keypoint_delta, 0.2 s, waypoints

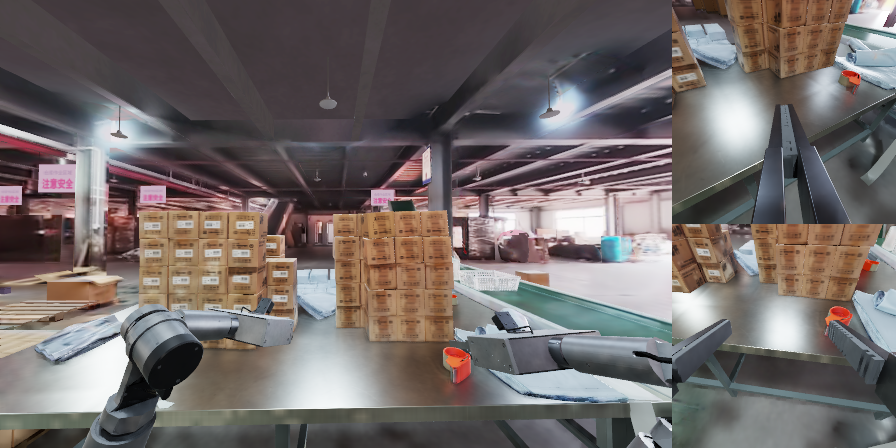R 282 232 478, -15 37 92, 99 0 16, 76. L -115 229 557, 42 35 84, 90 -3 -44, 0. Base. Head 0 -1. Camera 519, 0 -3 100, 100 0 0

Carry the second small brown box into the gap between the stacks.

R498479498498497499498498500 L506479503502499499502498499 B500500500
